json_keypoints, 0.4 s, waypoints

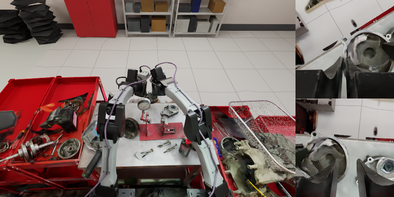R 553 0 132, 67 5 -74, 7 -100 0, 28. L 564 80 115, 58 -49 -65, -51 -84 18, 5. Camera -93 64 829, 65 0 -76, 0 -100 0
{"right": {"points": [472.2, -5.3, 220.7, 551.2, 24.0, 132.1, 554.4, -23.5, 132.0]}, "left": {"points": [494.4, 139.6, 192.1, 558.0, 69.9, 116.9, 570.6, 90.7, 112.3]}}

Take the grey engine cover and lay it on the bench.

{"right": {"points": [432.3, -30.3, 273.5, 510.7, -1.6, 184.0, 513.5, -50.0, 184.1]}, "left": {"points": [495.7, 139.7, 197.5, 561.5, 72.5, 122.2, 571.6, 89.4, 118.7]}}
